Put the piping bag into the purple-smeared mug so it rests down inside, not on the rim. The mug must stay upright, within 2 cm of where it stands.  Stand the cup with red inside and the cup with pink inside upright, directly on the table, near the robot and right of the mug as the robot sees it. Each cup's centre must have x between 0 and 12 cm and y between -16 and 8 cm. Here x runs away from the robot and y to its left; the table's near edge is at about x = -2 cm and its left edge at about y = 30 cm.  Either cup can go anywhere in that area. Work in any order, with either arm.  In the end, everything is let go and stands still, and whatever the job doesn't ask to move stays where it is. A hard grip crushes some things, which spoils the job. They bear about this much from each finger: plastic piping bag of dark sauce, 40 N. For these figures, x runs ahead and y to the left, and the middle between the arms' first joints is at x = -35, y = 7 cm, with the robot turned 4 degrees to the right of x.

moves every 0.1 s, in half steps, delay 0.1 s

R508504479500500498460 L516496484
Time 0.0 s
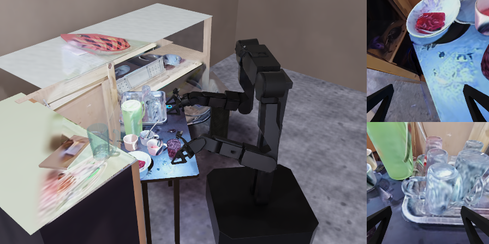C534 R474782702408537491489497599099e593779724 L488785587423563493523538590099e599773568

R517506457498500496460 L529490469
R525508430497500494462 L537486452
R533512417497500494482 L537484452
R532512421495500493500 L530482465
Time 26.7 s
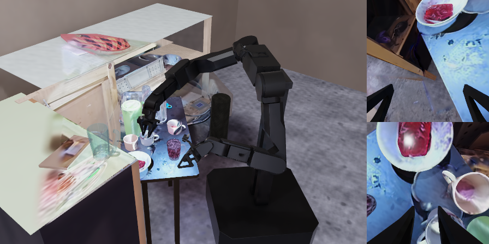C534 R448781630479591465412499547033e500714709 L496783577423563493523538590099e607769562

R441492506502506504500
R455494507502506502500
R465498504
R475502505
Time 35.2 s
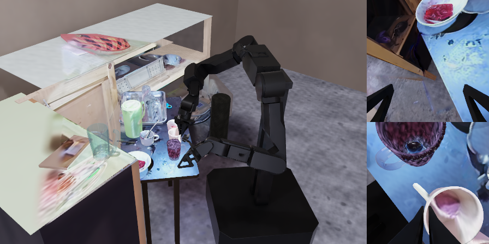C534 R496787640477591466413496549006e512732733 L496783577423563493523538590099e607769562

R493516507
R493516505
R493516505
R493510507
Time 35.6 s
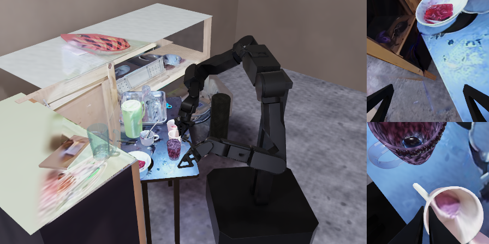C534 R496790640476591466413496549006e513733733 L496783577423563493523538590099e607769562

R491504507
R491500505
R491500505
R491500505
R491500505
R494500503
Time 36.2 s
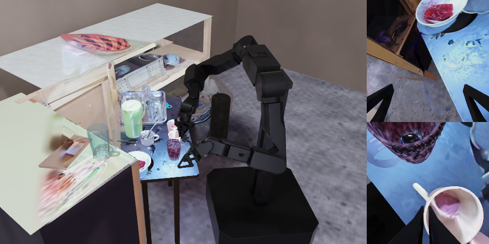C534 R496791641476591466413496550006e513734733 L496783577423563493523538590099e607769562

R496498502
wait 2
R500500500500500500528
R500500500500500500528
R500500500500500500522
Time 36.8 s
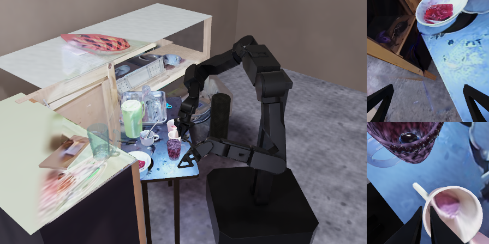C534 R496791641476591466413496550019e513734733 L496783577423563493523538590099e607769562

R500500500500500500505
hold
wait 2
R500476500
R500452500
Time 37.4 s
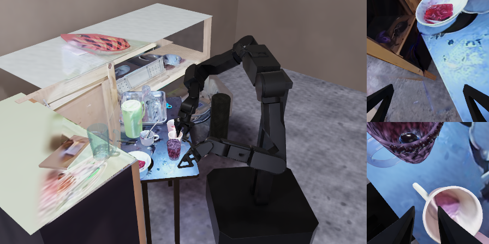C534 R496791641476591467413496550032e513733733 L496783577423563493523538590099e607769562

R504412504
R505384511
R514398524
R521422530
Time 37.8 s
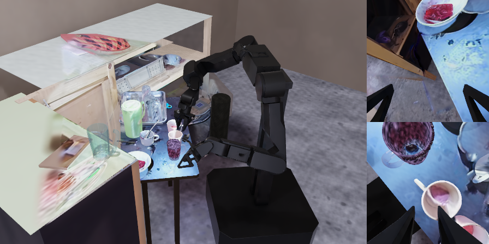C534 R496777643476591468414495550032e511727735 L496783577423563493523538590099e607769562

R520462524
R511484509
R506492499
R504492498
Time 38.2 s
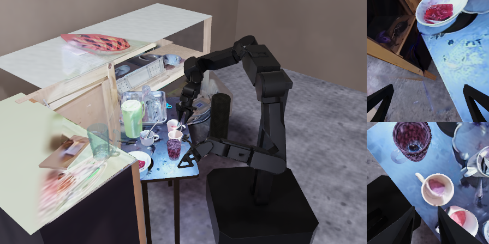C534 R498770647475591467414495550032e511724740 L496783577423563493523538590099e607769562

R504492498
R504494498
R502494498
hold
hold
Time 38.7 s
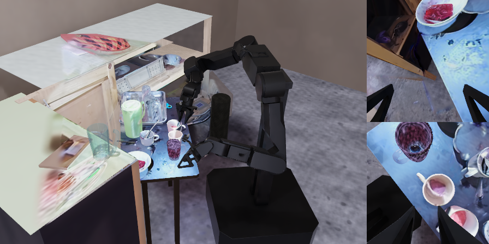C534 R498770647476591467413495550032e511724740 L496783577423563493523538590099e607769562

hold
hold
hold
hold
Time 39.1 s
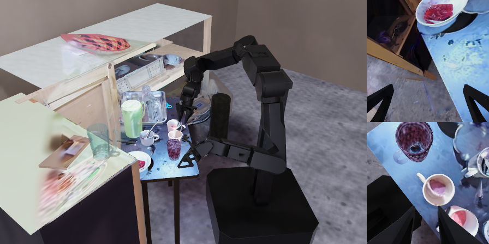C534 R498769647476591466413495550032e511724740 L496783577423563493523538590099e607769562

hold
hold
hold
hold
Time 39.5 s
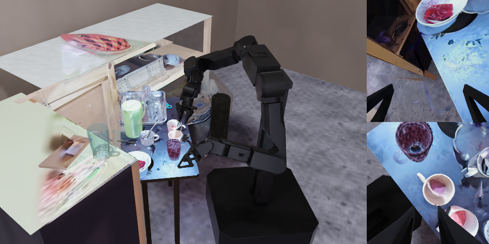C534 R498769647476591466413495549032e511724740 L496783577423563493523538590099e607769562

hold
hold
hold
hold
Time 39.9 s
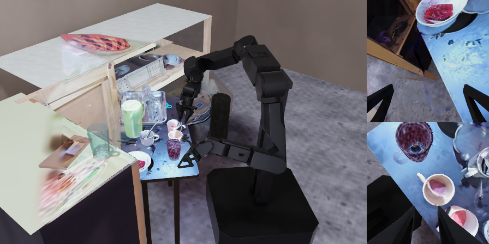C534 R498769647476591466413495550032e511724740 L496783577423563493523538590099e607769562

done
